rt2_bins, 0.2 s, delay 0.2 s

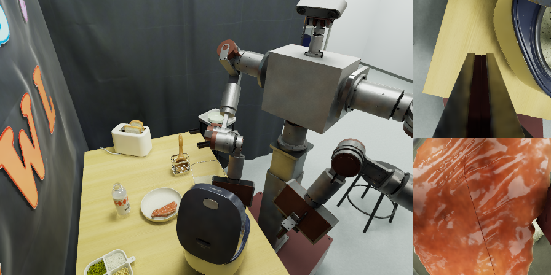R 477 28 227, 28 14 -95, 62 -78 7, 61. L 479 238 354, 23 -25 -94, -10 -97 24, 0. Base. Camera 952 409 1010, -57 -60 -56, -72 69 0

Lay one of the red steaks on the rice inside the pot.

0 141 120 95 128 128 128 77 128 128 128 128 128 128 255 128 128 128
